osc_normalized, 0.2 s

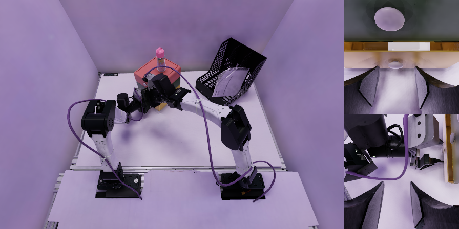R 351 173 195, 40 76 -51, 71 -61 -34, 41. L 468 198 35, 72 -62 -30, -65 -76 1, 56. Camera -127 20 854, 52 2 -85, 0 -100 -2

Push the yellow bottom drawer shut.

[0.001, 0.001, -0.002, 0.000, 0.000, 0.000, -0.02, -0.002, 0.002, -0.002, 0.001, 0.004, -0.007, -0.36]
